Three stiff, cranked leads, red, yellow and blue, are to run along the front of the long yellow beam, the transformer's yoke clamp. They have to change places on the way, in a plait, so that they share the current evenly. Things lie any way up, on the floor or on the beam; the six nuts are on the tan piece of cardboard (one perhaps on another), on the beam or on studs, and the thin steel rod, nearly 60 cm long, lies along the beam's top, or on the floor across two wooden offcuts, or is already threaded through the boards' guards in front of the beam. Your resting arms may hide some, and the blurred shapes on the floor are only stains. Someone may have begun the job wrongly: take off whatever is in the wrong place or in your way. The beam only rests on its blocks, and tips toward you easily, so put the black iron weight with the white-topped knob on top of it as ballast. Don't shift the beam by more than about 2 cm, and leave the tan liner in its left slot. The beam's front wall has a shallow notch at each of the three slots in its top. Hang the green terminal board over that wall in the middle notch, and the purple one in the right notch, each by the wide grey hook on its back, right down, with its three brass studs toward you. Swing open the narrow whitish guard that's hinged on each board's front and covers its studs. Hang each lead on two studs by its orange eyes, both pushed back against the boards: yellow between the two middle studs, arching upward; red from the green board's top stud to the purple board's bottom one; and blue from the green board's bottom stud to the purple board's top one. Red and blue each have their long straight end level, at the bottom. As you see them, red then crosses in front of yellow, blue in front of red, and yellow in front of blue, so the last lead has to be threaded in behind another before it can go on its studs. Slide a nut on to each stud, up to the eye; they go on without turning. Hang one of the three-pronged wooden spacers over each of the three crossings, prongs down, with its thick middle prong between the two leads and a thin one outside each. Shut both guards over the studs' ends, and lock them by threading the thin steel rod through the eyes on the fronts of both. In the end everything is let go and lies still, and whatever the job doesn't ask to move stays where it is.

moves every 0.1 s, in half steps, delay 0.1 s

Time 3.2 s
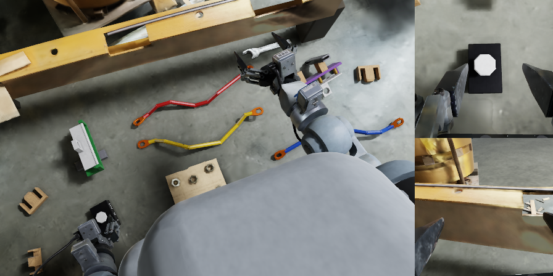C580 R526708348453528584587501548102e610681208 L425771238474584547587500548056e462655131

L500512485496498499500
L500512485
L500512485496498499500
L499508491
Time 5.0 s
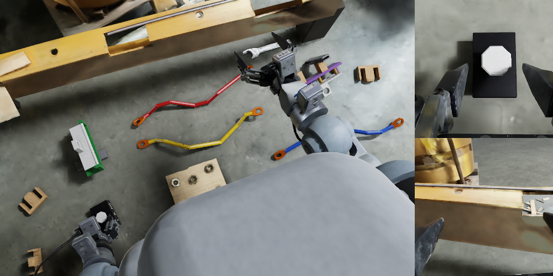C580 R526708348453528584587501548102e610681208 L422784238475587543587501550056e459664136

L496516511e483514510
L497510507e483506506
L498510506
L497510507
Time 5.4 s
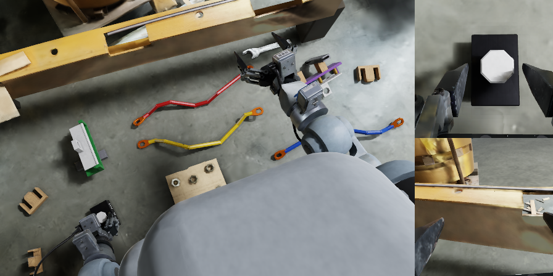C580 R526708348453528584587501548102e610681208 L421787240475587543587501550056e456666138

L494512509
L494512509
L498508506
L500502504
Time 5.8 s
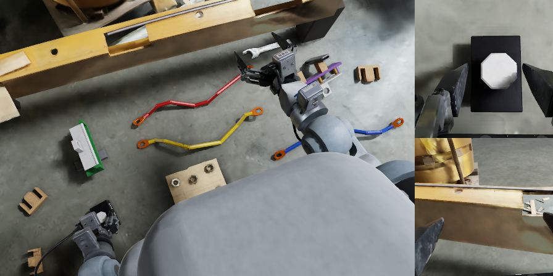C580 R526708348453528584587501548102e610681208 L420789241475587543587501550056e456668139

hold
hold
L501500503501500498460
L501500503501500498460
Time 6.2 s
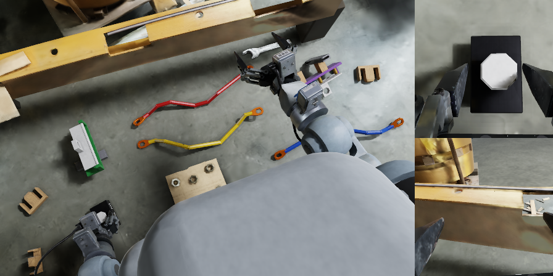C580 R526708348453528584587501548102e610681208 L420790241475587543587500550051e456668139

L499500502500500500460
L498500499498500499469
L498500499498500499469
L497500501500500500469
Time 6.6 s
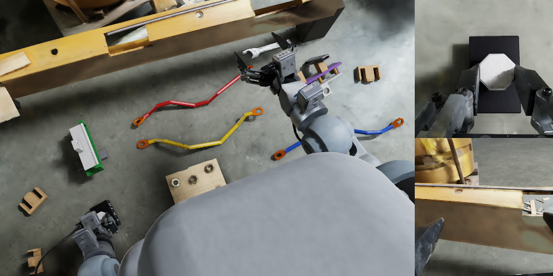C580 R526708348453528584587501548102e610681208 L421790241476587543587500550032e456668139

hold
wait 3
L500470500
L501440498
L495412528502514501490
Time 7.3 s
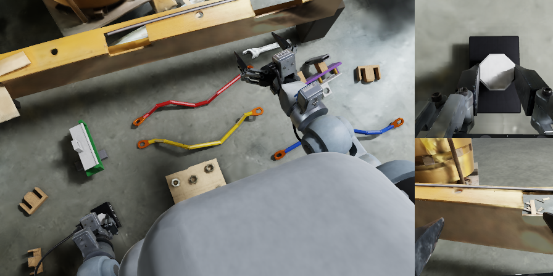C580 R526708348453528584587501548102e610681208 L422788238476588541587500550032e455667138

L487396570506526502490
L482394592509534504490
L488400594509538504490e384466516
L491406591506540502490e368460529
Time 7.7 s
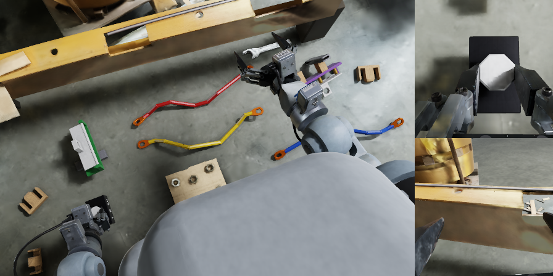C580 R526708348453528584587501548102e610681208 L420773247484589544594500534032e444660137

L491406591506542502490
L494404595508540501490
L492402596507540503490e377444558
L490404593507540503490e369430572
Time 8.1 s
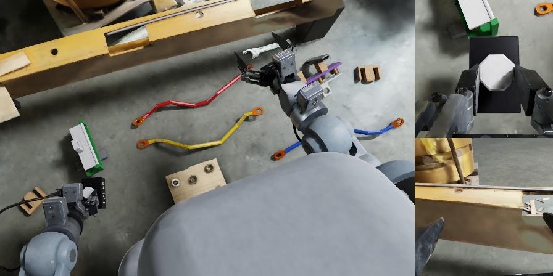C580 R526708348453528584587501548102e610681208 L419758260498589546600499507032e420652145

L495404593507542503490
L496406591508542501490
L496404591506540500490e408416590
L489406591506540502490e413406599
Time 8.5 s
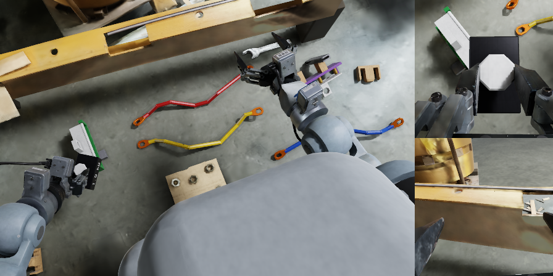C580 R526708348453528584587501548102e610681208 L419743275512588546598498478032e399638159

L488408590507542505490
L491410587508540501490
L490410589508538501490
L488408590506538502490
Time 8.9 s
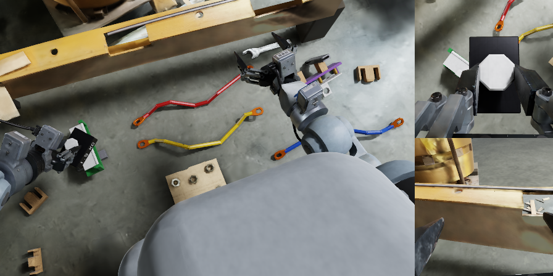C580 R526708348453528584587501548102e610681208 L418728289524588541587499451032e385620179

L486408589506540502490
L488408588506540500490
L488412588506538502490
L489424586506534502490
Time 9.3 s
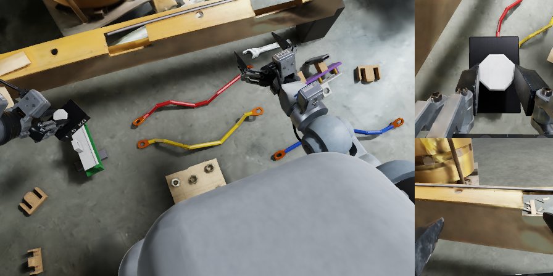C580 R526708348453528584587501548102e610681208 L416712303535588533570499429032e381602200

L488432588506532500490
L487446585504528500490
L485456586504526500490
L485468586504522500490
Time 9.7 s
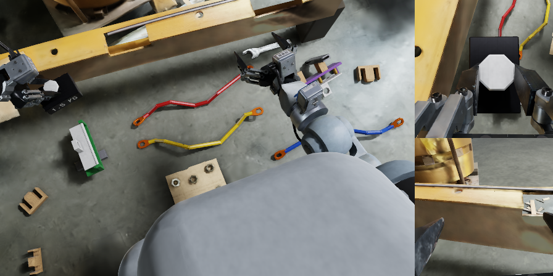C580 R526708348453528584587501548102e610681208 L414703316541588525552499415032e383592219

L485476586504520500490
L491482559504510500490
L493484555505508498490
L495486554505510498490
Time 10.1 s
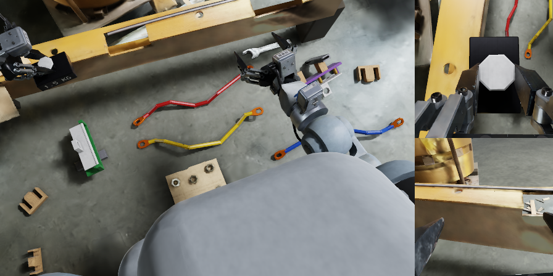C580 R526708348453528584587501548102e610681208 L411701328543588519541500409032e387591235

L495484561507510499490
L497480544505506498490
L500482537503504497490
L501484535503506497490
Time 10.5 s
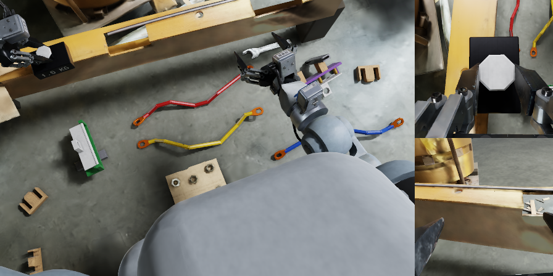C580 R526708348453528584587501548102e610681208 L410702334545588517536500407032e389593243

L501482539505506498490
L500480537505504498490
L502482533505504498490
L504482532505504498490
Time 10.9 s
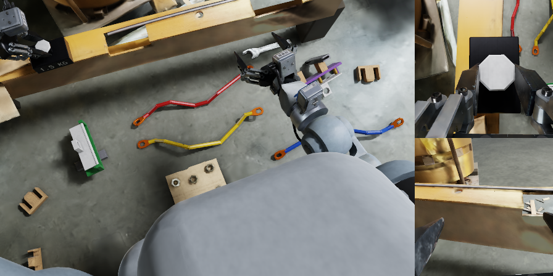C580 R526708348453528584587501548102e610681208 L409702338545588515532500405032e391595248

L504482532505504498490
L503480529505502498490
L504480523
L506480517
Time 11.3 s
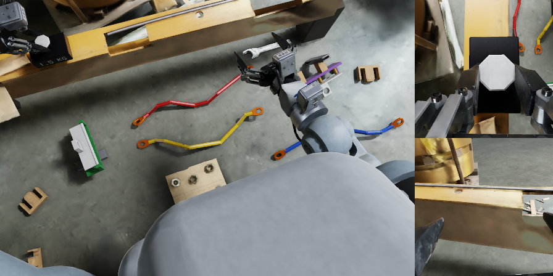C580 R526708348453528584587501548102e610681208 L408702340545588514530500405032e392596251

L509482516
L509482516
L509482516
L506484513
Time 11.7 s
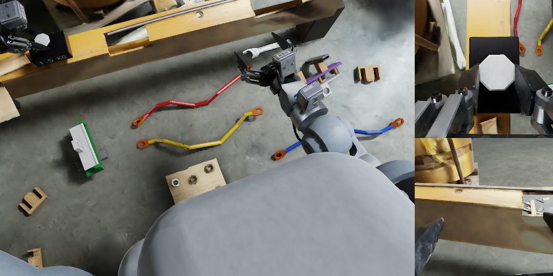C580 R526708348453528584587501548102e610681208 L409701341546588515530500405032e392596251

L501490507
L500494504
hold
hold
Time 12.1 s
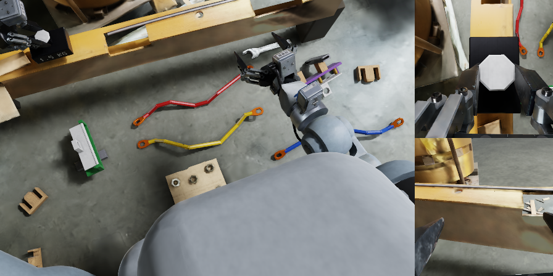C580 R526708348453528584587501548102e610681208 L409700342546587516530501405032e392596251

hold
L501510503
L502520505498502499490
L502526505
L502518501
L498514499
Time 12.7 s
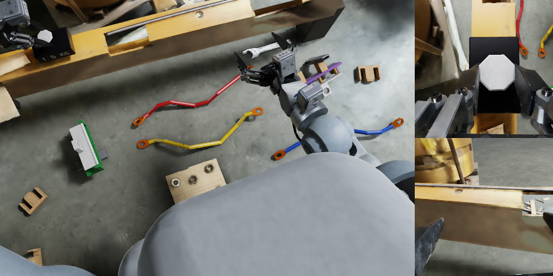C580 R526708348453528584587501548102e610681208 L409702344547587515529501404032e393597254

L499516502497500501490
L500520500
L503514499
L499514497
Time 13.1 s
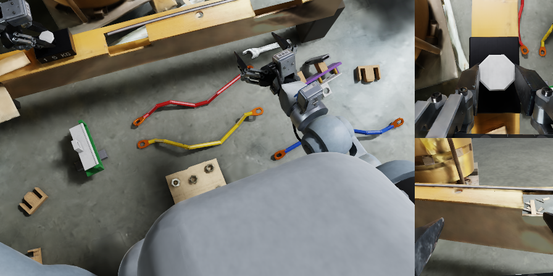C580 R526708348453528584587501548102e610681208 L409704344546587514529500404032e394599255

L498516499
L501514498
L501508498
L501504498
